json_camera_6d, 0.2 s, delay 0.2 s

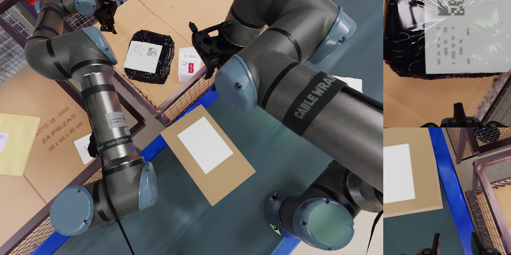R 59 -131 572, -23 40 89, -47 -85 25, 39. L -426 -526 1100, 16 31 94, -21 94 -27, 0. Camera 1147, -2 -28 -96
{"right": {"position": [0.059, -0.131, 0.572], "rotation": [-0.851, 0.360, -0.383, -0.471, -0.845, 0.252], "gripper": 0.039}, "left": {"position": [-0.426, -0.526, 1.100], "rotation": [0.965, 0.150, -0.217, -0.207, 0.940, -0.271], "gripper": 0.000}}

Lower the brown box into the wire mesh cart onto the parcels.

{"right": {"position": [0.134, -0.023, 0.562], "rotation": [-0.779, 0.471, -0.414, -0.592, -0.770, 0.238], "gripper": 0.039}, "left": {"position": [-0.426, -0.526, 1.100], "rotation": [0.965, 0.150, -0.216, -0.207, 0.940, -0.271], "gripper": 0.000}}
